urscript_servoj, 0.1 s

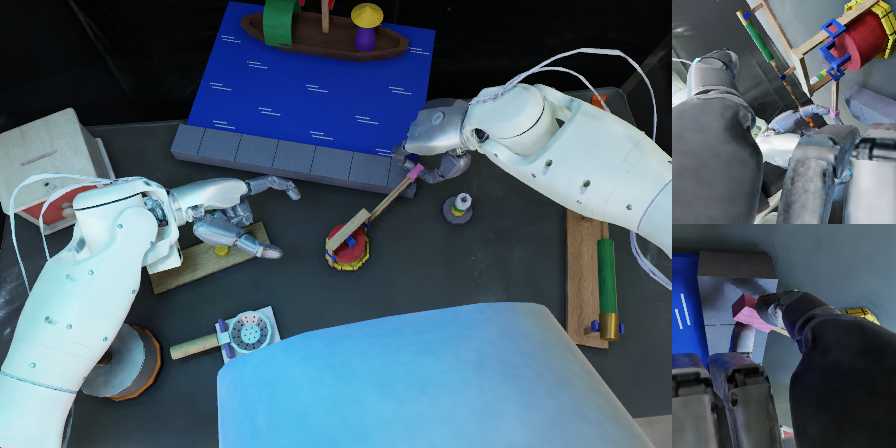R joints 82 -36 -9 65 -118 6 25, 532 -134 69, -4 6 -100, -78 -62 -1, 10, tips -37 -87 193, -36 -103 193, -20 -77 98, -1 -80 91, 17 -86 81. L joints 37 -43 54 85 -96 43 14, 426 103 134, -42 -72 -56, 91 -29 -30, 93, tips -63 48 198, -64 156 196, -20 75 101, 1 78 94, 18 84 83. Camera 173 44 791, 36 -4 -93, -11 -99 0
servoj([1.4363, -0.6228, -0.1495, 1.1303, -2.0638, 0.1125, 0.4328]) # right
rq_move(228) # right
set_thumb([-0.037, -0.087, 0.193]) # right
set_index([-0.036, -0.103, 0.193]) # right
set_middle([-0.020, -0.077, 0.098]) # right
set_ring([-0.001, -0.080, 0.091]) # right
set_little([0.017, -0.086, 0.081]) # right
servoj([0.6399, -0.7538, 0.9408, 1.4802, -1.6807, 0.7535, 0.2416]) # left
rq_move(5) # left
set_thumb([-0.063, 0.048, 0.198]) # left
set_index([-0.064, 0.156, 0.196]) # left
set_middle([-0.020, 0.075, 0.101]) # left
set_ring([0.001, 0.078, 0.094]) # left
set_little([0.018, 0.084, 0.083]) # left

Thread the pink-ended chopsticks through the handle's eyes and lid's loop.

servoj([1.4303, -0.6326, -0.1471, 1.1718, -2.0583, 0.1246, 0.3984]) # right
rq_move(255) # right
rq_move(1) # left
set_thumb([-0.062, 0.048, 0.198]) # left
